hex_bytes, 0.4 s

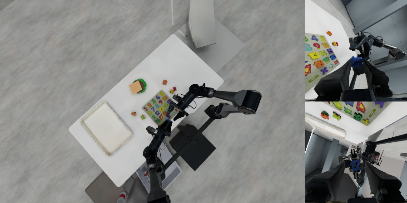R 121 752 -6, -62 34 -71, 79 28 -55, 52. L 99 746 -43, 54 17 82, 45 -89 -10, 32. Camera 943, 0 99 12, 100 0 0

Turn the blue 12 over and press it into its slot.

7B78128847DA7EF812765800800800800800800B92
